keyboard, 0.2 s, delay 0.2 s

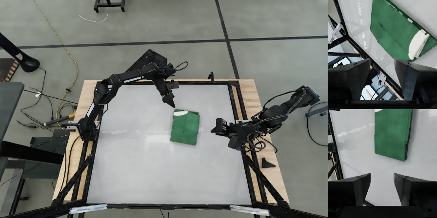R 233 718 207, -66 74 11, 73 67 -10, 37. L 37 772 382, 50 63 -59, -8 72 69, 37. Camera 915, -2 91 42, 100 2 0

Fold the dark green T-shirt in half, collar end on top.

L> a31 r33 s2
